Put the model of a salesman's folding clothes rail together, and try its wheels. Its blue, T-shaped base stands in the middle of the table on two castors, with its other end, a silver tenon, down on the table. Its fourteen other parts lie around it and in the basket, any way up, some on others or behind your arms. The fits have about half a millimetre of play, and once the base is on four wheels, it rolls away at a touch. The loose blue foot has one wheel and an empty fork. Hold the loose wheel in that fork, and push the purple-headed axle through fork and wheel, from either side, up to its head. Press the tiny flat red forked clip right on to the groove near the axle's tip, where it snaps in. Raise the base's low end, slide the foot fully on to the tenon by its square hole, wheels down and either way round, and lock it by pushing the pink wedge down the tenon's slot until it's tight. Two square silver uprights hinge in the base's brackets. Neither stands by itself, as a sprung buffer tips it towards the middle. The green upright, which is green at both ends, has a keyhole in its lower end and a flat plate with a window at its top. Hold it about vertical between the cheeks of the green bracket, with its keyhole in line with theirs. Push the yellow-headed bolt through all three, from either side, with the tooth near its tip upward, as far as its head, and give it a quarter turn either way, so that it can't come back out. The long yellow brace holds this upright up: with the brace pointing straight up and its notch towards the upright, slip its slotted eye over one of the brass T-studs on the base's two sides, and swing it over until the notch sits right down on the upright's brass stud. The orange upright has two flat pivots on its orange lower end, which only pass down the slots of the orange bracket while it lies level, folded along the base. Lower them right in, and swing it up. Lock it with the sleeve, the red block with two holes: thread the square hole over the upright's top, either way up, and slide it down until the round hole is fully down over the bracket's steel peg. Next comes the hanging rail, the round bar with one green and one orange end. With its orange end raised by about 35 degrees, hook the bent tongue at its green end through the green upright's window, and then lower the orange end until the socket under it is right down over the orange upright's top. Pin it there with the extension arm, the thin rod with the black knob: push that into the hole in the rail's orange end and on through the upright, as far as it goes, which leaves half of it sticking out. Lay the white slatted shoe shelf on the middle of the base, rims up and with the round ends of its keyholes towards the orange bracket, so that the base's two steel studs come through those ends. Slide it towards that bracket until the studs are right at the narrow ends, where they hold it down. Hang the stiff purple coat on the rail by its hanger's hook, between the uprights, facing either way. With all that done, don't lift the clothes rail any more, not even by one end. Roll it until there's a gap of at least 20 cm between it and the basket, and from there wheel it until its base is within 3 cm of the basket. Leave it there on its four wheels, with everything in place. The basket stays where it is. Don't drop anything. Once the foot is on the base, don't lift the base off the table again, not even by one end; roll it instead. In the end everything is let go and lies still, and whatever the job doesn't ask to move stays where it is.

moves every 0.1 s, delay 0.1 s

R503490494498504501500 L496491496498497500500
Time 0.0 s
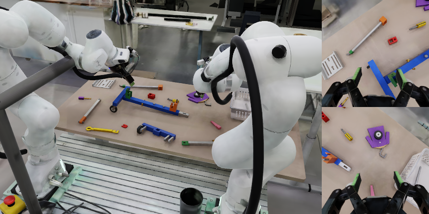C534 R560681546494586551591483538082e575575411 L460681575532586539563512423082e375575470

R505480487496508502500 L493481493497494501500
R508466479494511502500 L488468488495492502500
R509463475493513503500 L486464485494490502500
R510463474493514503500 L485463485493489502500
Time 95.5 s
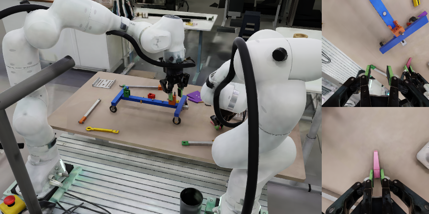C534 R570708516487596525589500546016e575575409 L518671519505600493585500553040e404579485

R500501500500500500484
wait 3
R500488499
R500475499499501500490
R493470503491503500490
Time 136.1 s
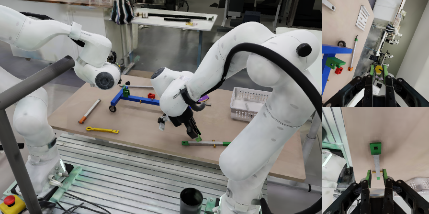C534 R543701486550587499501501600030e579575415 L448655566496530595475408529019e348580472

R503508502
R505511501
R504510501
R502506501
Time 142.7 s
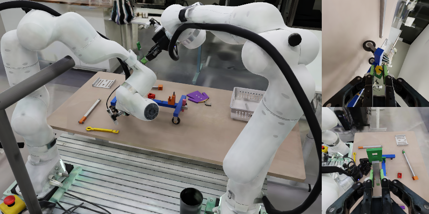C534 R481636544430568521526496597014e579575426 L452690546453536581456411514019e403578481

R473502524503501513490 L499497500
R474502524503500513490 L498498500
R475501523503500512490
R484498514502500508490
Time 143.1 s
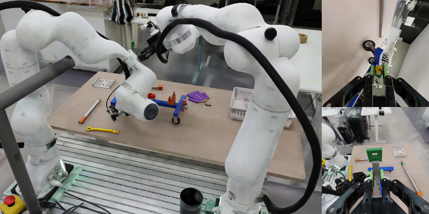C534 R471639553420554525528498596014e570576433 L452690546453536581456411513019e403578481

R487499511502500506490
R488498510502500507490
R486502513502500507490
R489502511502500505490
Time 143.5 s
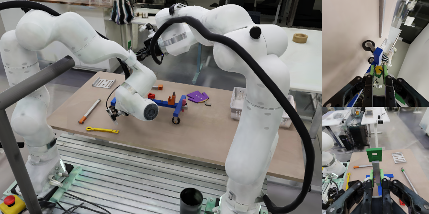C534 R465641558415546526529499596014e564578438 L452689546453535581456411513019e403578481

R494499505501499503490
R498500501
R499503501
R498503501
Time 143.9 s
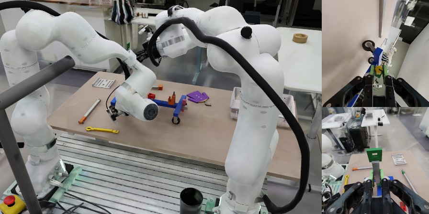C534 R463644560414544526529500596014e561579440 L452689546453535581456411513019e402578481

R498502501
R498502500
R498501500
R498498500
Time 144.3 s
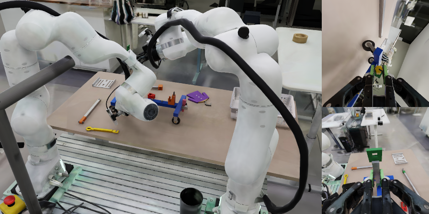C534 R463647560414544526529500596014e560579441 L452689546453535581456411513019e402578481

R499495501
R499494501
R498494500
R498495500
R498495500
R500496500
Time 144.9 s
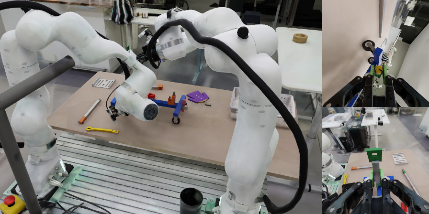C534 R463647560414544526529499596014e559579441 L452689546453535581456411513019e402578481

R500498500
hold
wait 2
R500502500501501501490
R499504500
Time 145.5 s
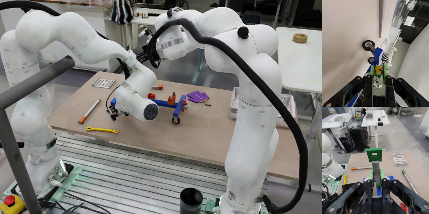C534 R463646561414543526529499596014e559579441 L452689546453535581456411513019e402578481

R499506500
R499505501
R499506502
R499507502
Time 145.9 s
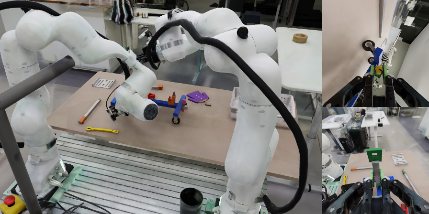C534 R463648560413542527529499596014e559580441 L452689546453535581456411513019e402578481

R499506501
R499505501
R499506501
R499508501
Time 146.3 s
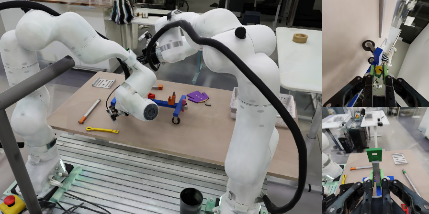C534 R462650561414542527530499596014e558580442 L452689546453535581456411513019e402578481

R499509501
R499508501
R499505501
R499505500
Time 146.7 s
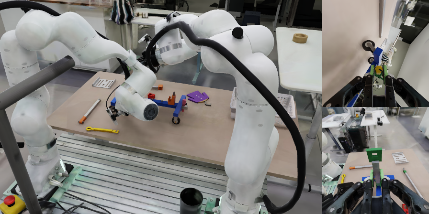C534 R462653561414542527530499596014e557581443 L452689546453535581456411513019e402578481

R499506500
R499506501
R499506501
R498506501
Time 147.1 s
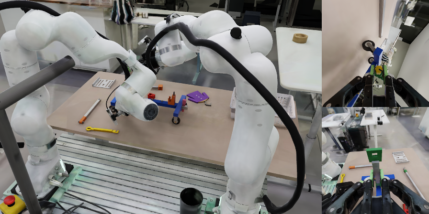C534 R462655561414542527530499596014e556581444 L452689546453535581456411513019e402578481

R499505501
R499503501
hold
hold
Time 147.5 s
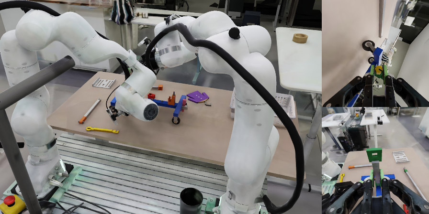C534 R461656561414542527530499596014e556581444 L452689546453535581456411513019e402578481

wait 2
L500500503
L500500505
L501501506
L502501506
L503501507
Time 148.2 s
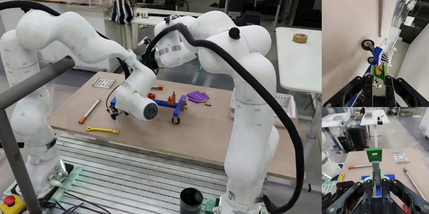C534 R461656561414542527530499596014e556581444 L452689547453535581456411513019e403578481

L503501507
L503502507
L503501507
L503500508
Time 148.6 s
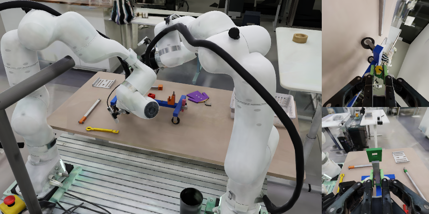C534 R461656561414542527530499596014e555581444 L453689549453535581455411513019e403578482

L503500508
L503500508
L503500508
L503500508
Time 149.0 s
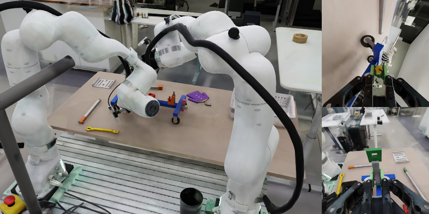C534 R461656561414542527530499595014e555581444 L454689552453535581455411513019e404579482

L503500508
L503500509
L503500509
L503500509
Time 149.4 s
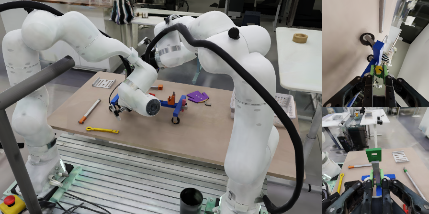C534 R461657561414542527530499596014e555581444 L454689554453535581455411513019e404579483

L503500509
L502500507
R499499498 L502500506
R498499498 L500500500
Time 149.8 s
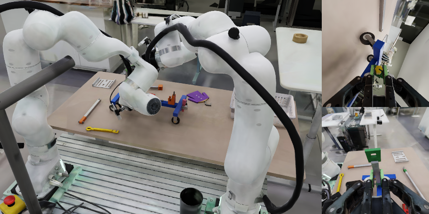C534 R462657562414542528530498595015e555581444 L455689555453535581455411513019e405579483

R498499498
R499499498
hold
hold
hold
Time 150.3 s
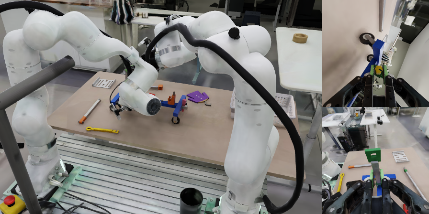C534 R462657561414542527530499596015e555581444 L455689555453535581456411513019e405579483

hold
L500500498
L498500495
L498500495
L499500497
L500500498
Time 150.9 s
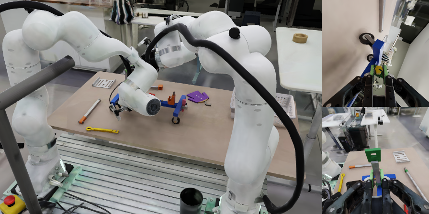C534 R461656561413542527529499596015e556581444 L454689554453535581456411513019e405579483

L500501498
L499501498
L499501498
L499501498
L499501498
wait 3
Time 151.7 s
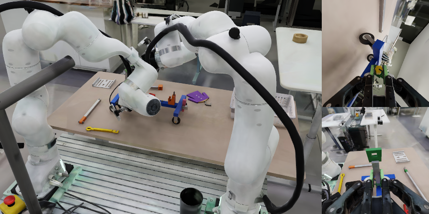C534 R461656561414542527529499596014e556581444 L455689554453535581456411513019e405579483

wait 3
L500500502
L501500504
L502500506
L502500507
L503501508
R499501498 L503501509
R498500498 L503500508
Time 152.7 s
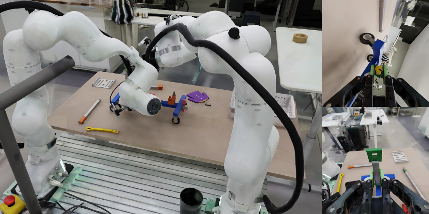C534 R462656562414542528530498595014e555581444 L455689555453535581456411513019e405579483

R498500498 L502500506
R498500498 L502500505
R499500498 L502500505
R499499498 L502500505
L503500505
L502500504
L502500504
L502500504
L503500504
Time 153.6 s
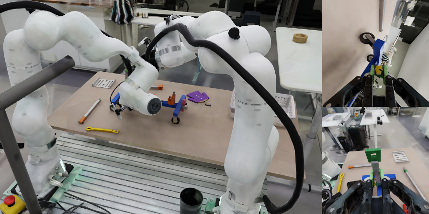C534 R461656561414542527530499596014e555581444 L455689556453535581456411513019e405579483

L503500503
L502500502
L502500501
hold
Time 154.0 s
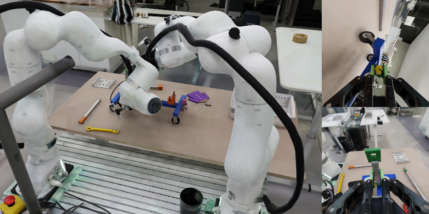C534 R462656561414542527530499596015e556581444 L455689556453535581456411513019e406579484

hold
L501500504501501501490
L501500506
L501500505
L500500503
L500500502
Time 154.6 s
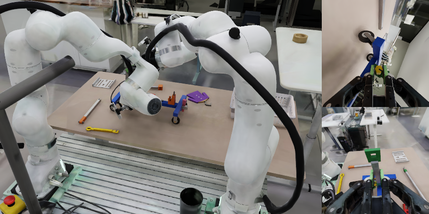C534 R462656561414542528530499595015e556581444 L456689558454534582457411513019e405579484

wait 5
L500501502499500495490
L500501502497500490490
L499500501495500486490
R498500499 L499501501494500484490
R498500499 L499501501494500484490
